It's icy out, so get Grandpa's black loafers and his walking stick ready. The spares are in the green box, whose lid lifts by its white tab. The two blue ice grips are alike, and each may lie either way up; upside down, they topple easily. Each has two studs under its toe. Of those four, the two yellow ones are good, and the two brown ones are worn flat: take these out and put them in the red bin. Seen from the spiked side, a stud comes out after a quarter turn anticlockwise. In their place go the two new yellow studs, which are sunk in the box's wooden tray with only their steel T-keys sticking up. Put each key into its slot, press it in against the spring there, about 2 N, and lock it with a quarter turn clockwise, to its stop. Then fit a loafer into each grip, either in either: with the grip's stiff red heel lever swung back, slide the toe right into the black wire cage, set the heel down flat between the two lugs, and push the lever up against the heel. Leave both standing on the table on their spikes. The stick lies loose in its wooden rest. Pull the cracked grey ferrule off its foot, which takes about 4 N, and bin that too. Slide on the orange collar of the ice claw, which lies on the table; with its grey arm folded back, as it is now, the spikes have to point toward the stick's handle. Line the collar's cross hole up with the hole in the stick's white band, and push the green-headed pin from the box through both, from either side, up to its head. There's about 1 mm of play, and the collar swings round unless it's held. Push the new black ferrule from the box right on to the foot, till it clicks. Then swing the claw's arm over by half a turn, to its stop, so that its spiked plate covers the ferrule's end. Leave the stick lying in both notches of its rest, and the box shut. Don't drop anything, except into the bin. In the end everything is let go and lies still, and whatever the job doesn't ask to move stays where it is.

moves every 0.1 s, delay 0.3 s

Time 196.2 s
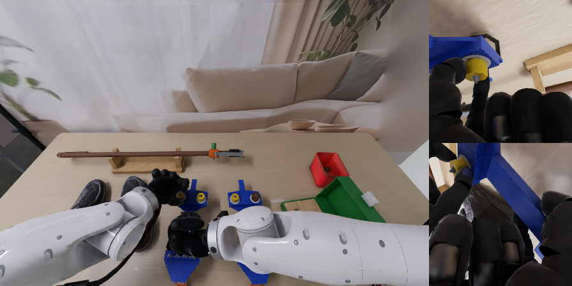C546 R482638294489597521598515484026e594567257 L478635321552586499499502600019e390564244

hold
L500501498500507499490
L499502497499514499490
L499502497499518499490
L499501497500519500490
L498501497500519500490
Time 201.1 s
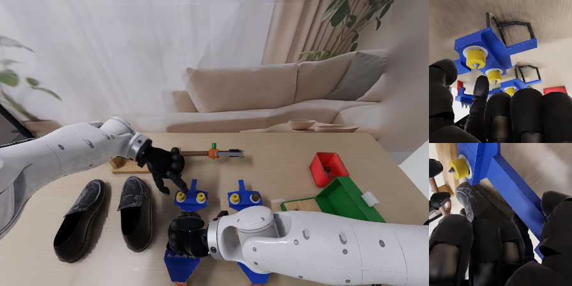C546 R482638294489597521598515484026e595567257 L472626322508582444599501515032e418550274

R500473499 L474465497502484497500
R499460505500501504490 L482470498504485492500
R500457508499501508490 L496475499506488487500
R503461511497502513490 L504482499506490484505
R504464514496503516490 L506487499505491484505e488502485
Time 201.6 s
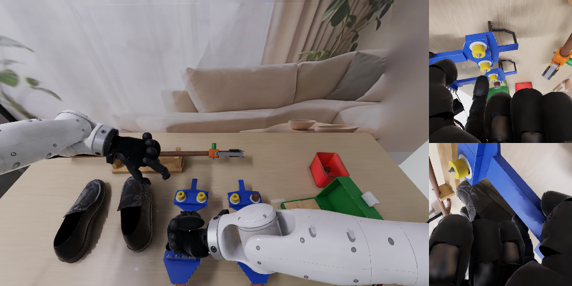C546 R482633293489598519598514483026e596565257 L461611322526583450592496540032e396541264

R506468516495504518490 L508488499505491483505e491503487
R506470515495504518490 L507489498506492484500
R507471516495504517490 L506489498506492484500
R507470516495504518490 L508488499506491483500
R507470517495504518490 L508488499506491483505
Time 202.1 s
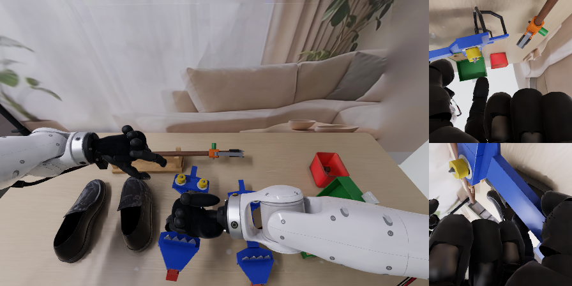C546 R484614297463592512589539477026e604561252 L463601323559574468575463554037e387542253

R507472516495504517490 L508489499505491483505
R507471516495504517490 L509488500505491483500
R507471516495504518490 L509487499506492484500
R507471516495504518490 L511485499506492484505
R507472515495504517490 L513483500505491483505
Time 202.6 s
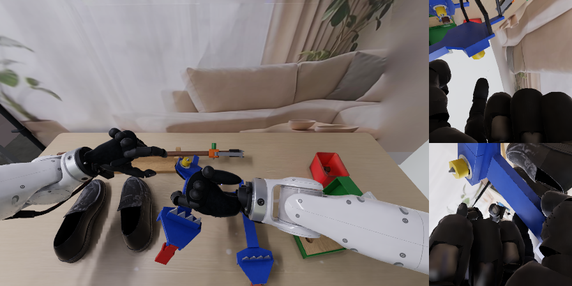C546 R486599303436577505572562467026e607561247 L467594324583554488550437559041e386547249

R507471515495504517490 L515480500505492483500
R507471515495504518490 L517478500506492483500
R506471515495504518490e496512495 L520472502506492483500e508522497
R506471514495503518490 L523468502506492483500e510524497
R506470513494503518490 L523462503506491482500
